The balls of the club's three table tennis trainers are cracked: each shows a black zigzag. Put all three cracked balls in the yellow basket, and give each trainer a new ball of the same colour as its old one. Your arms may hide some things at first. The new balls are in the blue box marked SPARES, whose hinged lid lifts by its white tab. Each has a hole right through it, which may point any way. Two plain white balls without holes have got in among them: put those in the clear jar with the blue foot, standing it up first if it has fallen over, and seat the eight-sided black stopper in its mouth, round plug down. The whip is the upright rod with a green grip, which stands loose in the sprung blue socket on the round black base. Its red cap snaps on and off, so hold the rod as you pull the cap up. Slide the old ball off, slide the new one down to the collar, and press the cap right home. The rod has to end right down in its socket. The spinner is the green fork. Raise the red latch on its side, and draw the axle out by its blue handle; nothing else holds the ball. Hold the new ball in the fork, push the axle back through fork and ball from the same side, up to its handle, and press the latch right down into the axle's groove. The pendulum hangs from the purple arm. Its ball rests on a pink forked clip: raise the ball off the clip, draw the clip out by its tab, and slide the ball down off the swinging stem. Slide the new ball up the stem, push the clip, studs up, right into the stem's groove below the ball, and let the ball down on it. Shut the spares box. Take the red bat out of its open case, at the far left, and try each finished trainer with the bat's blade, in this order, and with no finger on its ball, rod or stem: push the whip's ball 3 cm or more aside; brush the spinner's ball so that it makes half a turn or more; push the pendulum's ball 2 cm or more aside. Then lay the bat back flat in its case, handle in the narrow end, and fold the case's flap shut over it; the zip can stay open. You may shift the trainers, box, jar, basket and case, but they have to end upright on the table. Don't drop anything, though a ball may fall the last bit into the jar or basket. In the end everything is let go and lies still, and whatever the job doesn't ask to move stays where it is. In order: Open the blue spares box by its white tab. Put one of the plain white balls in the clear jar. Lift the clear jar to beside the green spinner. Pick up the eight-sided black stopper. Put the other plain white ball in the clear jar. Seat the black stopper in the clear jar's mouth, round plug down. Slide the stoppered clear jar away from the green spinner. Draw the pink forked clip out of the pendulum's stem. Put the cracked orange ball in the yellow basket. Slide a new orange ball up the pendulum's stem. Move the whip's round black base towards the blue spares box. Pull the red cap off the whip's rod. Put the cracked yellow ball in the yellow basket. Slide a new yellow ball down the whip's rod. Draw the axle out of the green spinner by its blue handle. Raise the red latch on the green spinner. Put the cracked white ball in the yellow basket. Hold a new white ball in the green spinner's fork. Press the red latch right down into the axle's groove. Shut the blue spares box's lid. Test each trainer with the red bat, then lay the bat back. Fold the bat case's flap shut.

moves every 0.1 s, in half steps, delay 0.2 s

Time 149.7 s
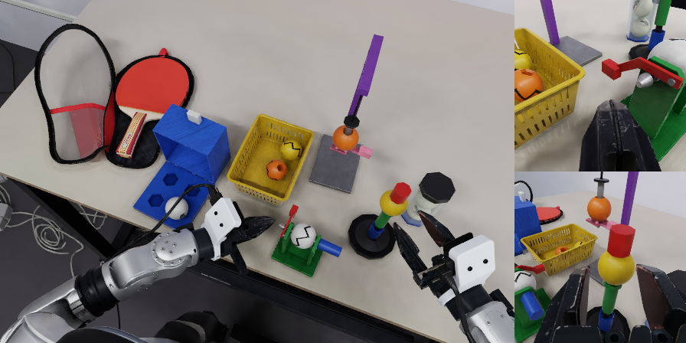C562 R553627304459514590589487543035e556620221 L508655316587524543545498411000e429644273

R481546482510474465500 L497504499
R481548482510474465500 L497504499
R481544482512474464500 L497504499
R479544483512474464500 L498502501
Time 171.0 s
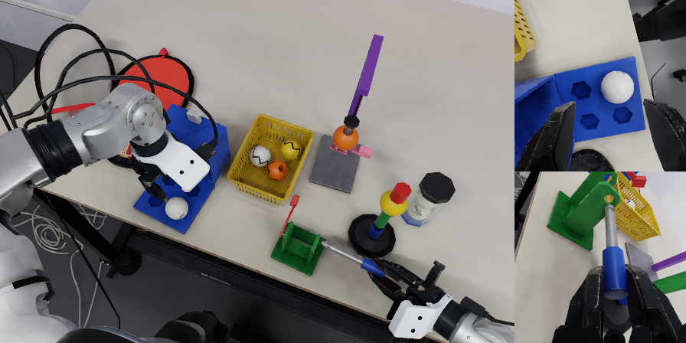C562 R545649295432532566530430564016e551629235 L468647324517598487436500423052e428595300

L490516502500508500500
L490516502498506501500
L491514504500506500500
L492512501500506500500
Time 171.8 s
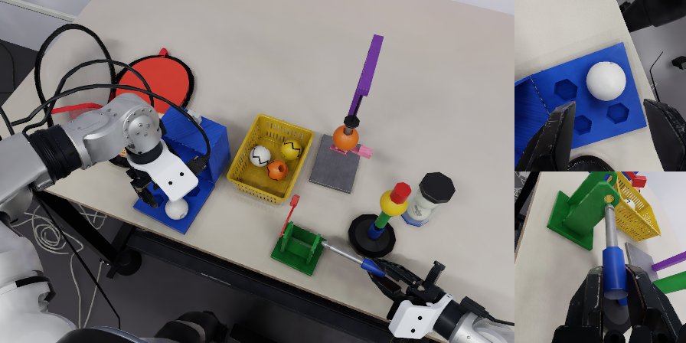C562 R545649295432532566530430564016e551629235 L463653324513598484429498430052e427597300

hold
hold
hold
L505498502
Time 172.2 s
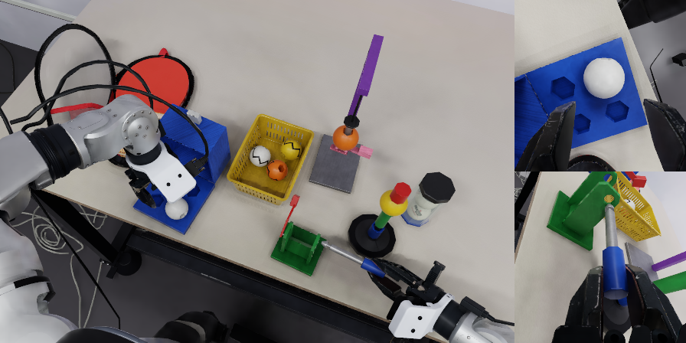C562 R545649295432532566530430564016e551629235 L463653324512598485428498430052e427596300

L503498503
hold
hold
hold
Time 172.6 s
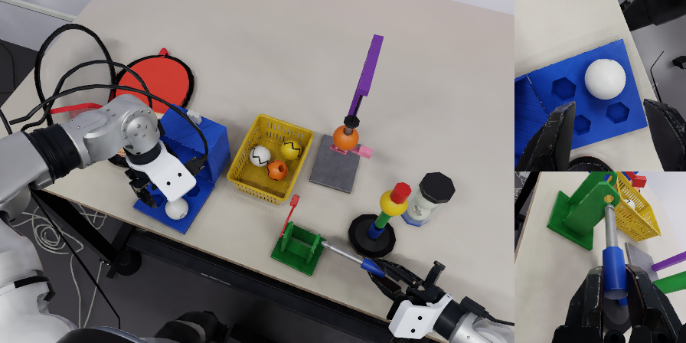C562 R545649295432532566530430564016e551629235 L463653325514598485429499430052e427597300

hold
L504514498497504499500
L509528496495506498500
L507524497497506497500
L505522498
L503524497
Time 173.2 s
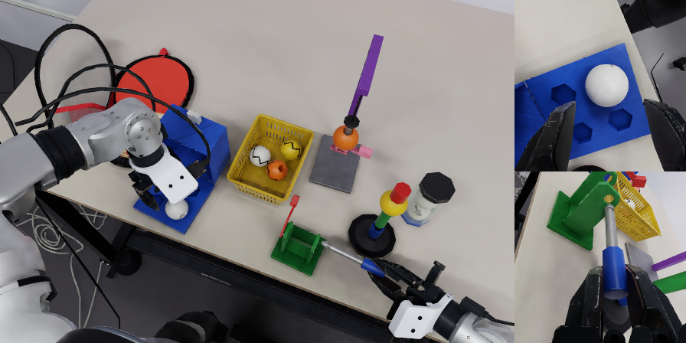C562 R545649295432532566530430564016e551629235 L465656324515597482427498431052e428598300

L502528495498502501500
L501524497
L499516498
L499516498
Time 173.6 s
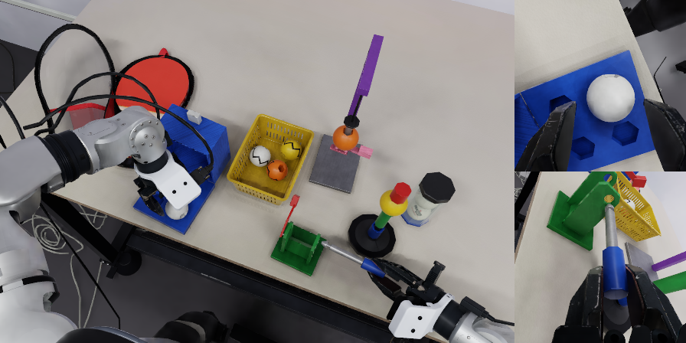C562 R545649295432532566530430564016e551629235 L466660323516597481427499432052e429600301

L498518496
L498520496
L498518496
L497512499499500503494
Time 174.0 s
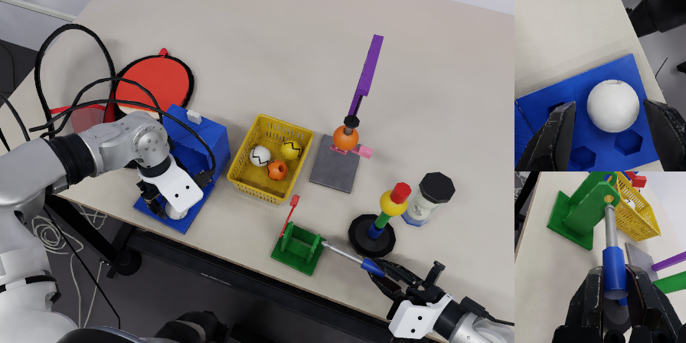C562 R545649295432532566530430564016e551629235 L466662323516597481427499432052e430601301

L496506500501500502494
L496504500501500502488
L497502499501502502488
L497502499499502503488
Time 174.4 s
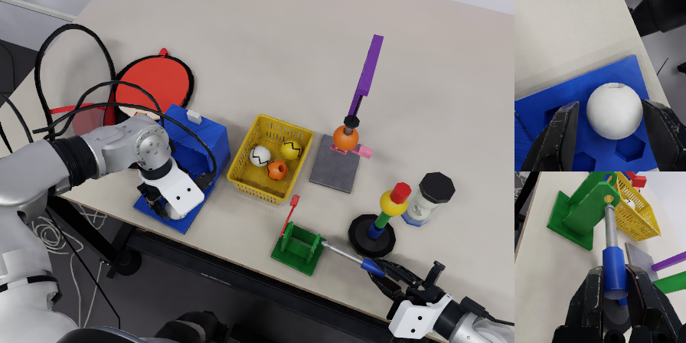C562 R545649295432532566530430564016e551629235 L466663323516597482427499432043e430602301

L497502499501502502488
L497502499501502502494
L499502498500500500494
L498502501500500500494
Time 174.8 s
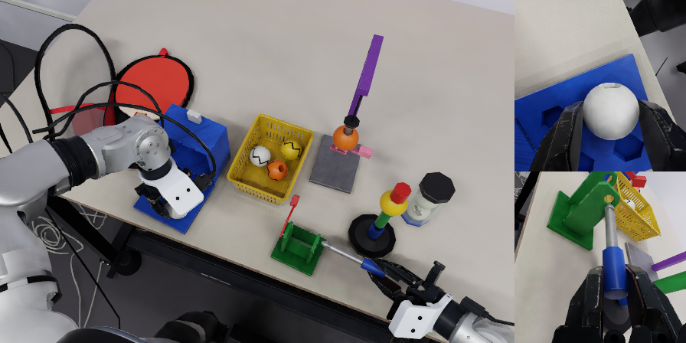C562 R545649295432532566530430564016e551629235 L466664323516597481427499432040e430602301

L500500500500500500504
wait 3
L500486500
L502472499
L512446483503496503500
L525430469504492505500
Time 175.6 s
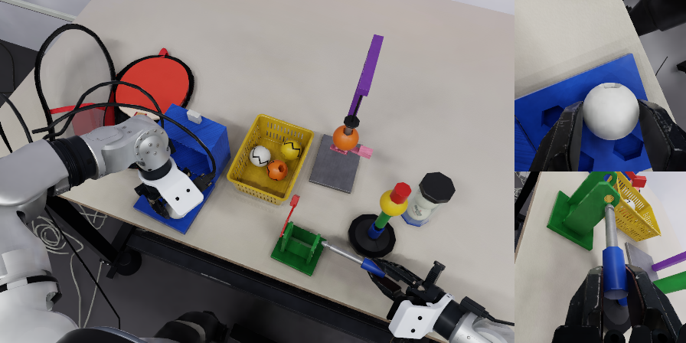C562 R545649295432532566530430564016e551629235 L466662323515597482427499432040e429600301

L547420450509488505500
L565424440510486507500
L572438445509486505500
L571456459505484502500
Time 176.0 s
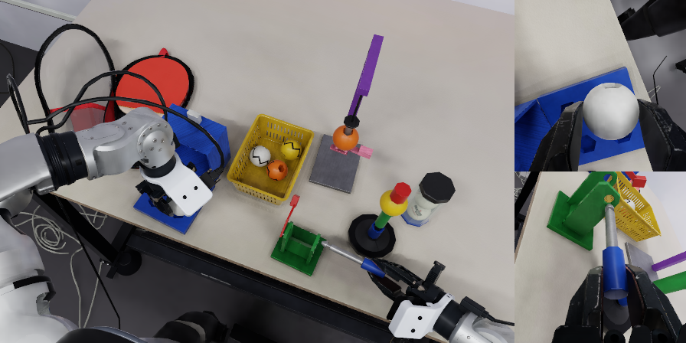C562 R545649295432532566530430564016e551629235 L473649317513599489430502428040e430594301

L572464470505484498500
L575466477506486495500
L576464479506486495500
L577466480506486495500
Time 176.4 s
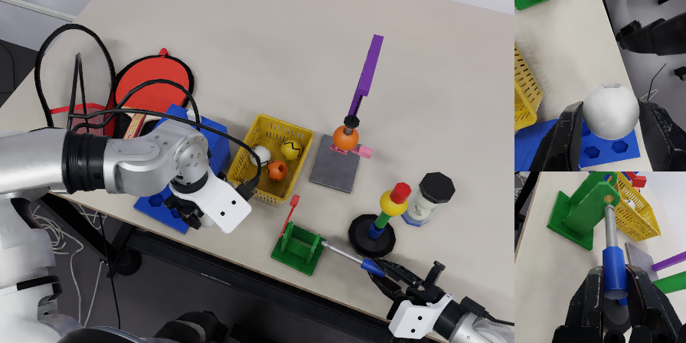C562 R545649295432532566530430564016e551629235 L485643311513599494436504424040e439589303

L553474491505488496500
L553474491504488494500
L561470490506486493500
L580464483507486492500
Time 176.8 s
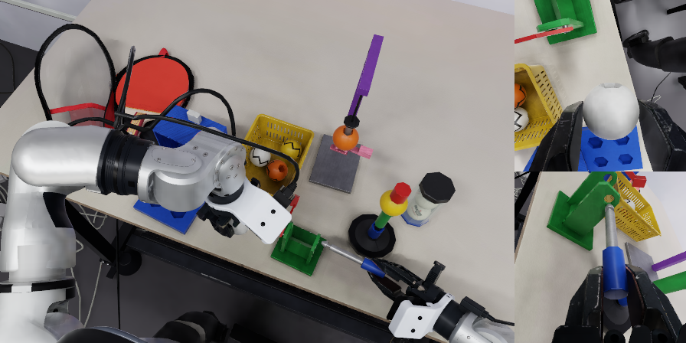C562 R545649295432532566530430564016e551629235 L495639308514599498441507420040e450587304

L555472490506488493500
L551482497504488489500
L550490499504488489500
L557494496503488488500
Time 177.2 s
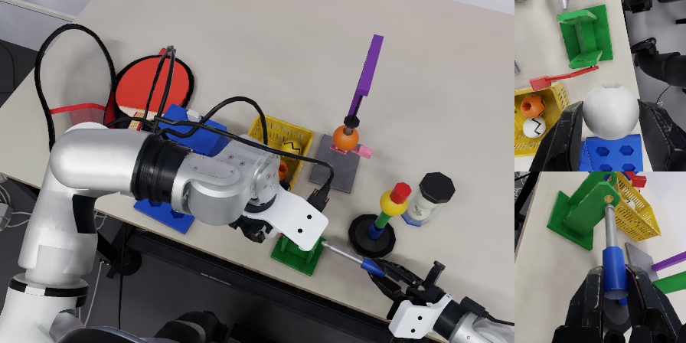C562 R545649295432532566530430564016e551629235 L506636306516599503446511417040e460586303

L548494498502488490500
L534500502499490489500
L526506504499492489500
L520510506499494489500
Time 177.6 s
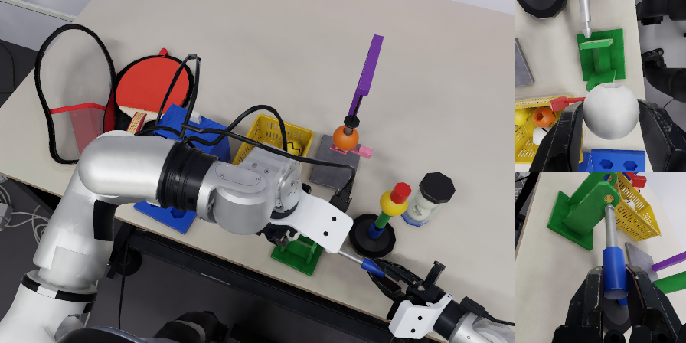C562 R545649295432532566530430564016e551629235 L514636304521598506450515415040e465588302

L519508502500496491500
L517504503501498493500
L517504503501498493500
L517506503500496491500
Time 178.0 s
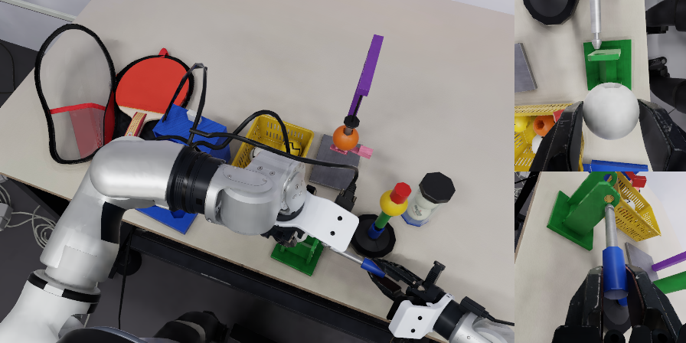C562 R545649295432532566530430564016e551629235 L516639305524597506453517413040e467591302

L515502504501498493500
L511496504
L508492503
L505492502
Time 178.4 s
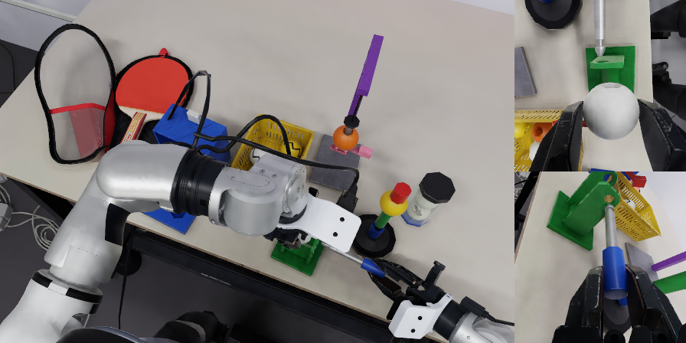C562 R545649295432532566530430564016e551629235 L518641305526596506455517412040e467593302

L505492502
L505494502
L504496500
hold
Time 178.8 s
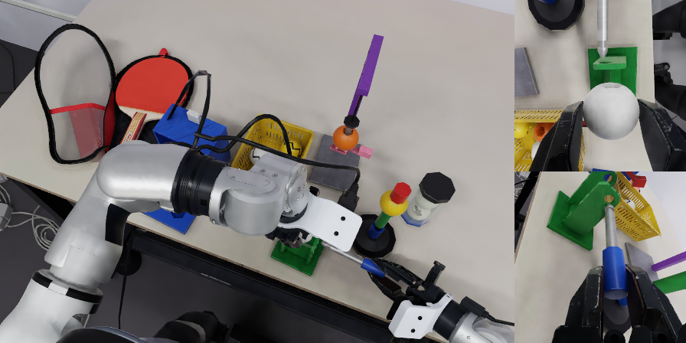C562 R545649295432532566530430564016e551629235 L518640306527596507455519413040e467593302

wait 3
L502506505499496498500
R498500501 L505512511499494498500
R496500502501498502490 L506514513499492498500
R495500502 L506514513499494498500
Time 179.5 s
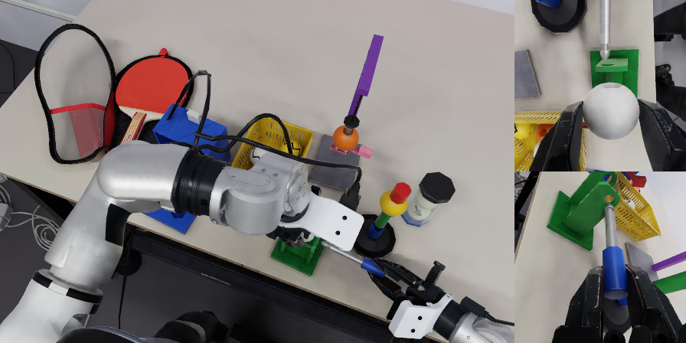C562 R545649295432532566530430564016e551629235 L519640306528596507457519412040e468593302

R496502502502496504490 L503516507
R499500503 L502520505
R499500503502496504490 L499528503
R500502500 L499532503
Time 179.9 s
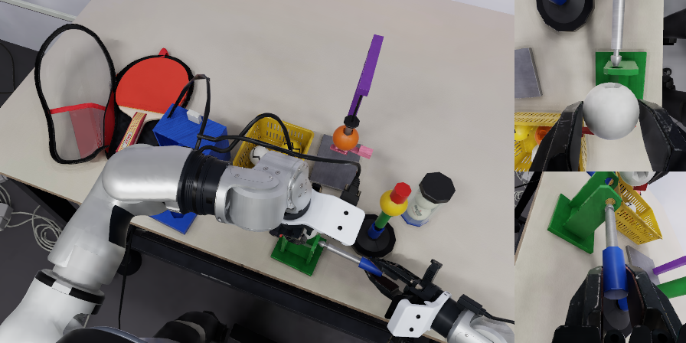C562 R544649296430530565530430564016e550629237 L520643308528596507459519411040e468595302

L498526501
R500500500501500502490 L499522498
L499520498
L499522498
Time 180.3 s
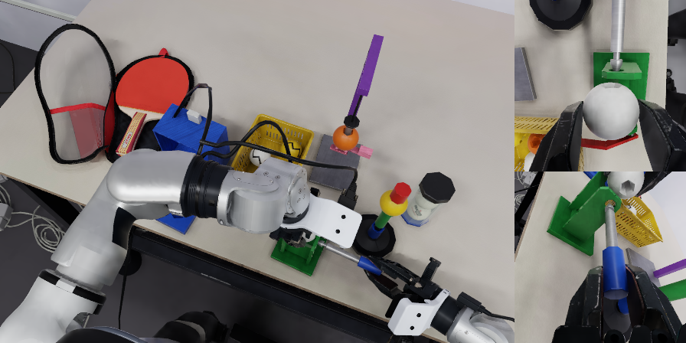C562 R543649296429530564529430565016e549630240 L520647308529596507460519410040e468598303

L500520500
L498520501
L497522499
L497520499
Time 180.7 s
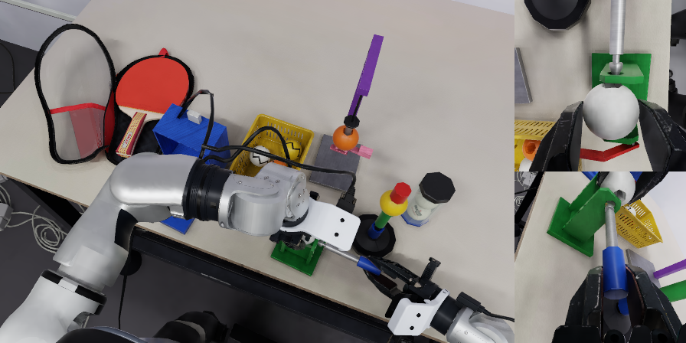C562 R543649296429529564530430565016e549630240 L520649308529595507459519411040e468600303

L497514499
L497508499
L497506499
L497506499
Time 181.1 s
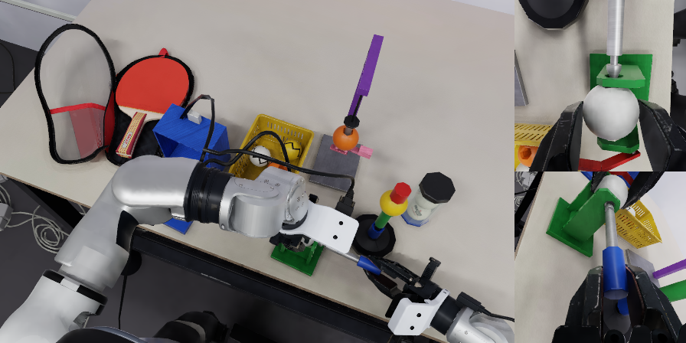C562 R543649296429529564530430565016e549630240 L520651308529595507459519411040e468601303

L497506499
L497504499
hold
hold
hold
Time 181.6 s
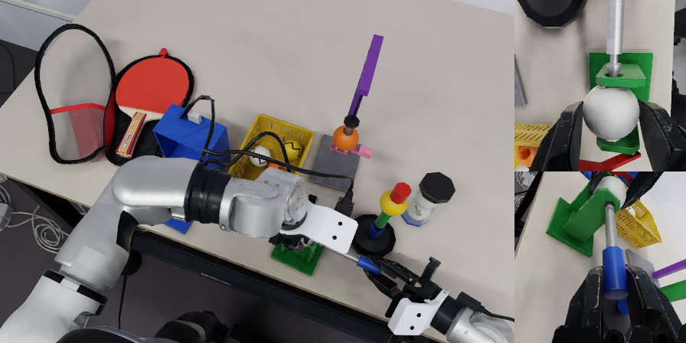C562 R543649296429529564530430565016e549630240 L520652308528596507459519411040e468602303

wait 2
L499500498
hold
R500500500501498502490e497498512 L498502496
Re498498514
hold
R493502503
R484502507
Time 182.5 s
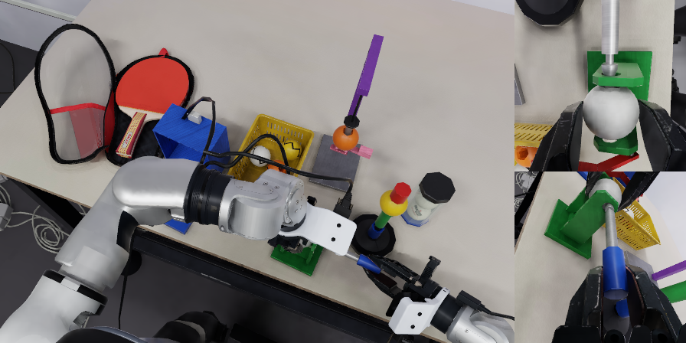C562 R543649296428528564530430564016e549630241 L519652308528596508459519411040e468602303

R476502511
R481502506
R484500507
R485500507
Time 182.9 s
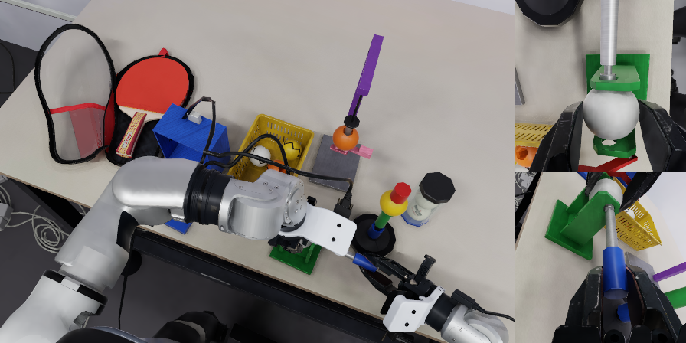C562 R541649298429528564530430565016e550630239 L519652308528596508460519411040e468602303

R482500508
R482498508
R482498508
R485498507
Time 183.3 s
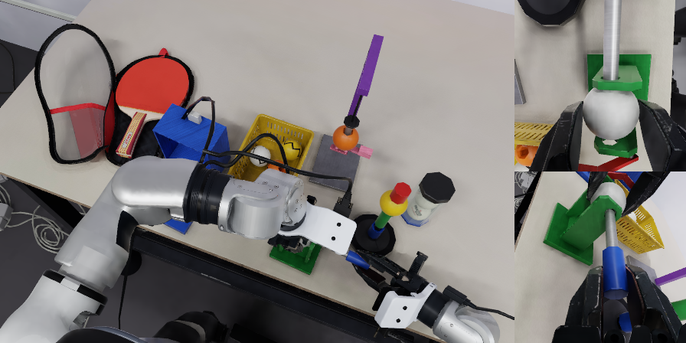C562 R539649299429529564530430565016e550630237 L519652308528596508460519410040e468602303

R495498502
R496500502
R496500502
hold
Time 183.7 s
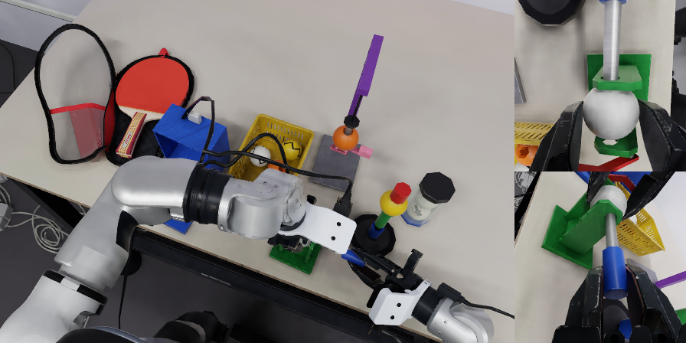C562 R538649299429529564530430565016e550630236 L519652308528596508460519410040e468602303

hold
hold
hold
hold
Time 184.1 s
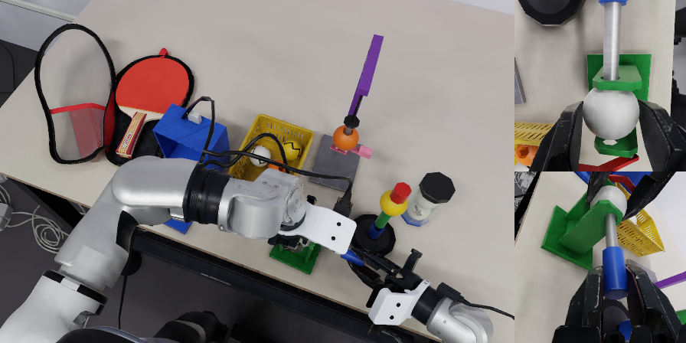C562 R537649299429528564530430564016e550630237 L519652308528596508460519410040e468602303

hold
R487498506
R475498512
R465498516502498499490
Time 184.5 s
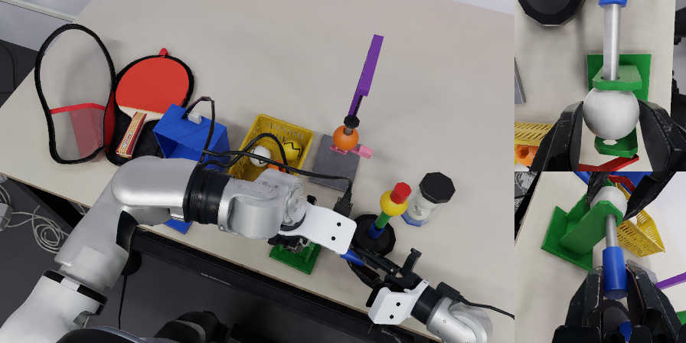C562 R537649300428528564530430565016e550630237 L519652308528596508460519410040e468602303

R468498517
R475498513502498499490 L497500503
R481498511 L497500503
R483498510
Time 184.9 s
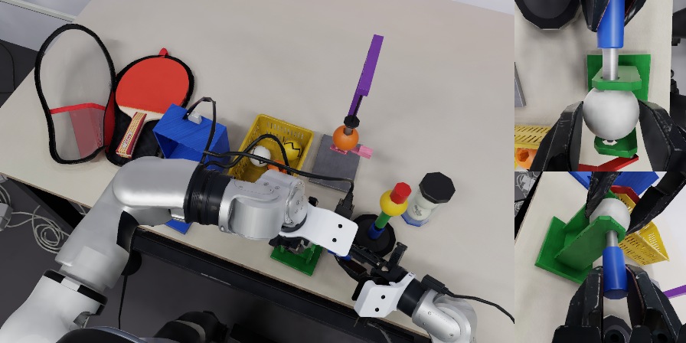C562 R532649302428528563529430565016e550630236 L520652307529595507459519411040e468602303

R481498511
R478500510
R484498507
R488498508502498499490
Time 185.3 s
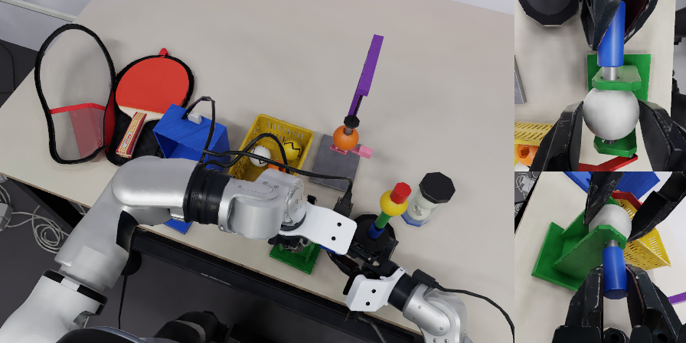C562 R529649304427528563529430565016e549631237 L519652308529596508460519411040e468602303

R491498504
R495498502
R496498502
R496498502
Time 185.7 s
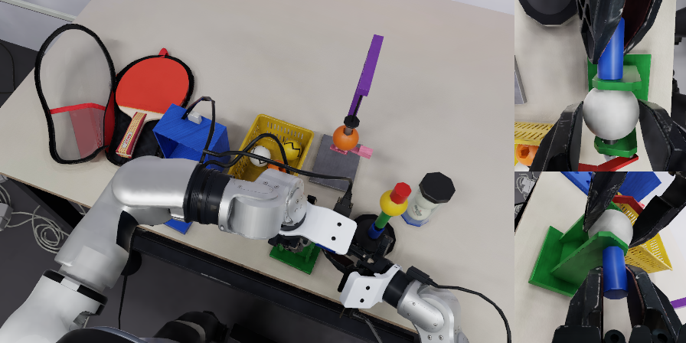C562 R528649304427528562529430565016e549631237 L519652308528596508460520410040e468602303

R496498502
R496498502
R496498502
R496498502
R496498502
R496498502
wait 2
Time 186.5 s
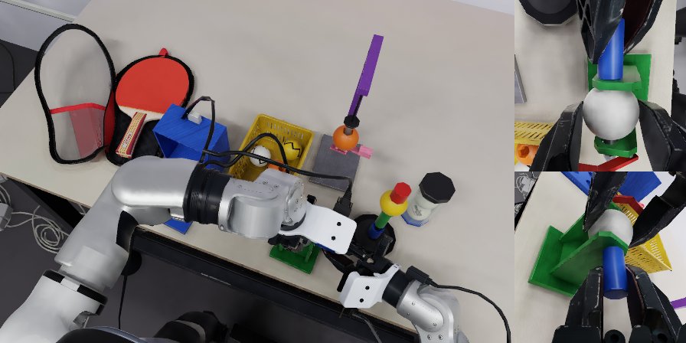C562 R528649304427528562528430565016e549631237 L519652308528596508460519410040e468602303

hold
L500500500500500500514
L500500500500500500513
L497500503500498500509
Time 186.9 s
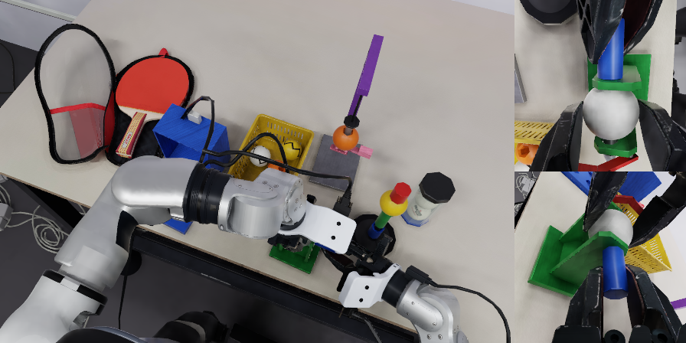C562 R527649305427528562528429565016e549631237 L520652307529595507459519411043e468602303

R508500499 L494498511
R506500499 L496498511
R506500499 L499496507
R506500499 L493478503
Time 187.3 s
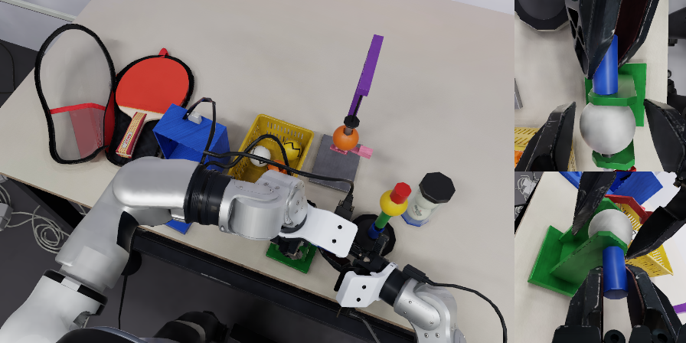C562 R526649305426528562528429565016e549631237 L520652307529596506459518411052e468602303

R504500500 L487460501
R504500500 L484446499
L485444500
L487460515500502500460
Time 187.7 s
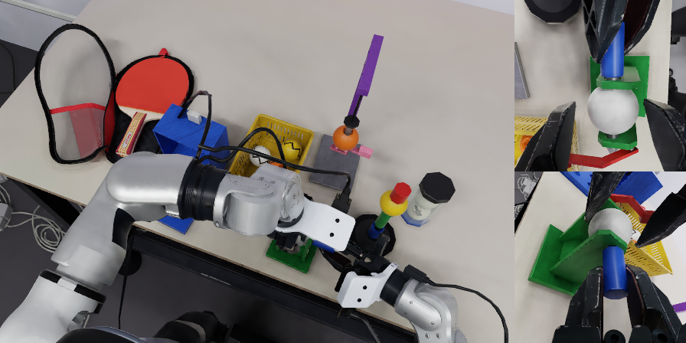C562 R527649304426528562528429565016e549631237 L518647308529596508460519410052e466599303

L489478525498502501460
L492492536498502501461
L495494546500500500480
L495498546
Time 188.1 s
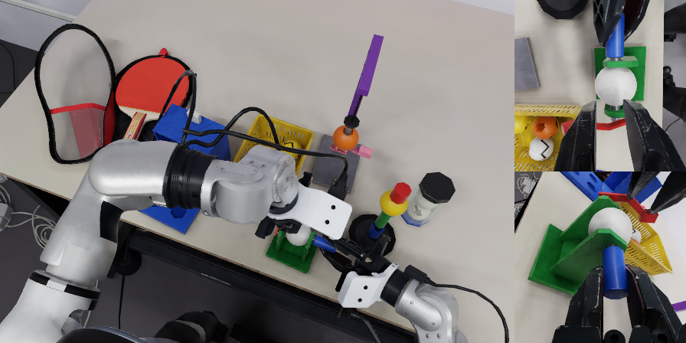C562 R527649305427528562528429565016e549631237 L516642311529596506459518411005e464594304

L494500545
L495514537
L496526530
L497536517
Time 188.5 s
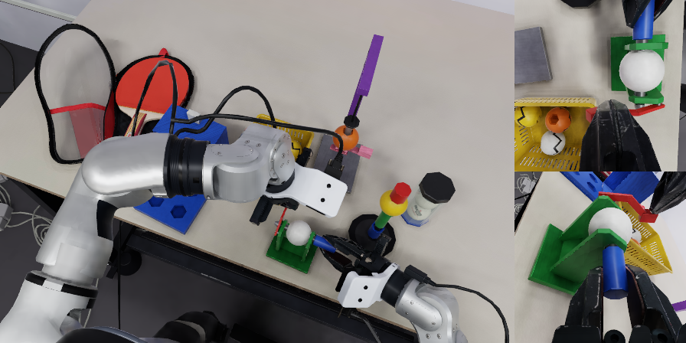C562 R527649305427528562528429565016e549631237 L515642318529595506459518411000e463594304

L501534511
L501530506
L501522506
L500514504
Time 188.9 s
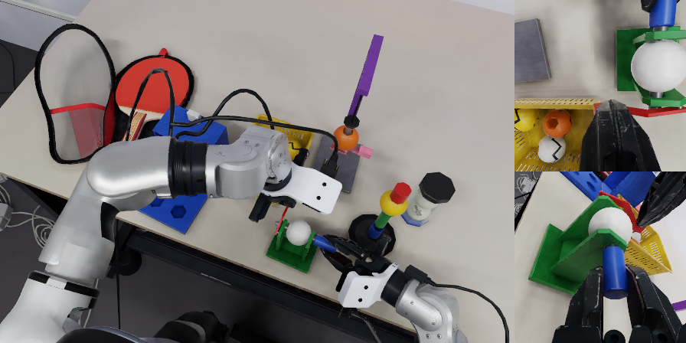C562 R527649305427528562528429565016e549631237 L515648319529595506459518411000e462597304

L499514503
L499516503
L499518503
L499518503
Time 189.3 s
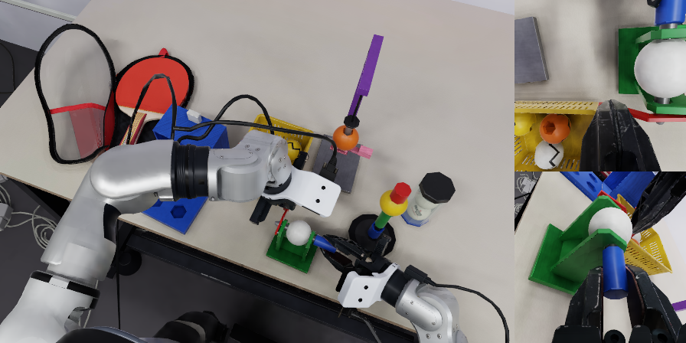C562 R527649305427528562528429565016e549631237 L515650320530595506459519411000e462599305

L496516502
L496514500
L494510501
L494510501
